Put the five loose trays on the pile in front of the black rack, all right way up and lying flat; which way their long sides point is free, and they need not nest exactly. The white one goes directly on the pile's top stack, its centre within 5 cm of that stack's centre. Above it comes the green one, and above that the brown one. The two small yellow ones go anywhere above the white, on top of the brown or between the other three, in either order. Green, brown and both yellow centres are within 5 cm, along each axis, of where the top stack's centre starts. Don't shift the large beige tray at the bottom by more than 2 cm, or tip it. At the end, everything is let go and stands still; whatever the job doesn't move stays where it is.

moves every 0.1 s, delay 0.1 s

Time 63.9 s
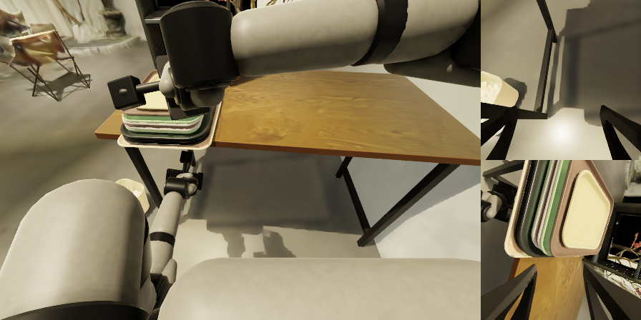C545 R468552347466564568475424560049e562508301 L445659382486567573598519501089e456604266

hold
hold
hold
hold
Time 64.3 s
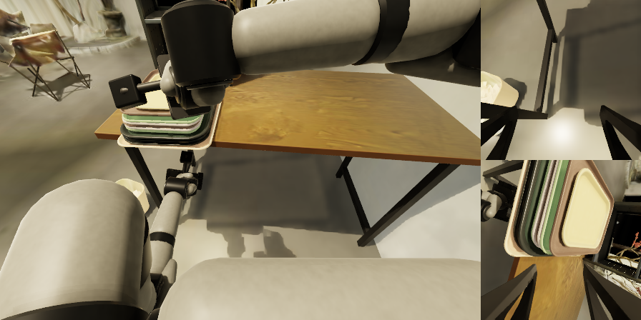C545 R468552347466565568476424560049e562508301 L445659382486567573598519501089e456604266

hold
hold
hold
hold
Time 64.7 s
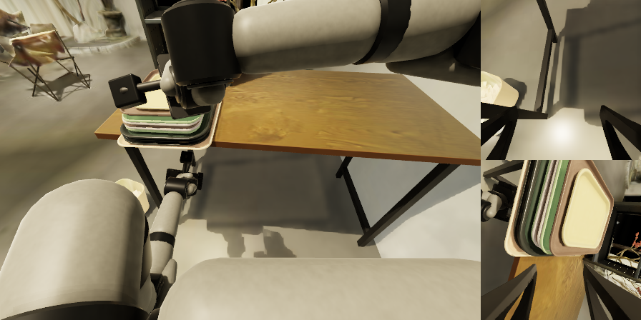C545 R468552347466565568476424560049e562508301 L445659382486567573598519501089e456604266

hold
hold
hold
hold
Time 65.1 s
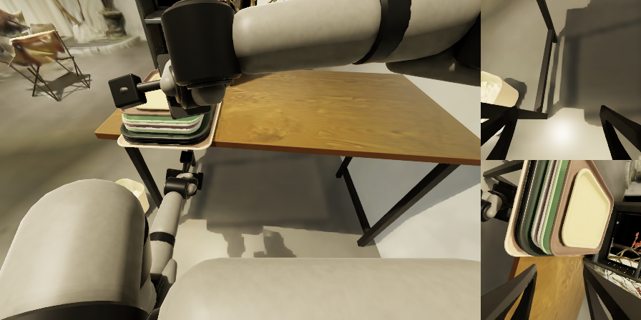C545 R468552347466565568476424560049e562508301 L445659382486567573598519501089e456604266

hold
hold
hold
hold
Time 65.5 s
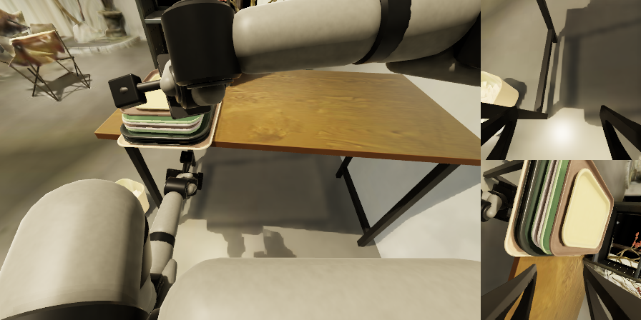C545 R468552347466565568476424560049e562508301 L445659382486567573598519501089e456604266

done
